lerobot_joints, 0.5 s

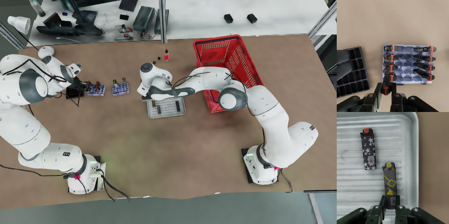R joints 34 71 39 -56 -41 115 -114, 447 108 16, 0 0 -100, -8 100 0, 20. L joints -7 15 12 -137 -27 153 33, 511 575 68, 8 -16 -98, -7 -99 15, 20. Camera -175 15 1166, 41 -1 -91, -5 -100 -1
{"right_j1.pos": 33.9, "right_j2.pos": 71.0, "right_j3.pos": 39.0, "right_j4.pos": -55.9, "right_j5.pos": -41.3, "right_j6.pos": 114.8, "right_j7.pos": -114.4, "right_grip.pos": 22, "left_j1.pos": -6.7, "left_j2.pos": 15.5, "left_j3.pos": 11.8, "left_j4.pos": -137.0, "left_j5.pos": -27.2, "left_j6.pos": 153.2, "left_j7.pos": 33.5, "left_grip.pos": 22}

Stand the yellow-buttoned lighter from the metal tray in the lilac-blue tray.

{"right_j1.pos": 22.5, "right_j2.pos": 59.9, "right_j3.pos": 46.4, "right_j4.pos": -70.4, "right_j5.pos": -31.3, "right_j6.pos": 123.7, "right_j7.pos": -100.6, "right_grip.pos": 1, "left_j1.pos": -15.5, "left_j2.pos": 15.9, "left_j3.pos": 17.3, "left_j4.pos": -138.8, "left_j5.pos": -13.2, "left_j6.pos": 156.5, "left_j7.pos": 18.9, "left_grip.pos": 0}
